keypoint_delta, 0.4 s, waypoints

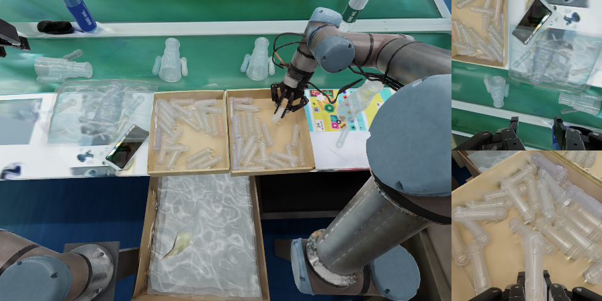R 209 696 407, -20 90 -38, -81 7 58, 22. L -403 342 336, 7 84 54, -98 16 -12, 46. Camera 757, 2 94 35, 100 -2 0

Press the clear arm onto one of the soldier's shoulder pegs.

R506479544434455465466436425 L500500500505500500496501499
